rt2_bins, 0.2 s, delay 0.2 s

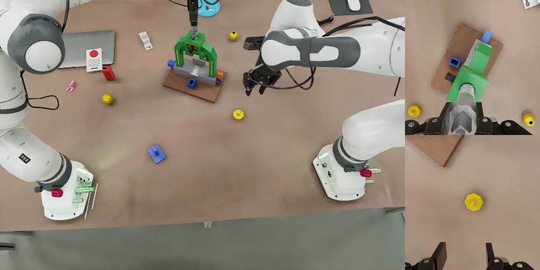R 229 -204 203, -15 18 -97, 21 -95 -21, 50. L 455 5 343, 0 1 -100, 100 0 0, 31. Camera -315 14 1057, 41 -2 -91, -6 -100 -1

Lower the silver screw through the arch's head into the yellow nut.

0 128 128 128 128 128 128 111 128 128 124 128 128 128 255
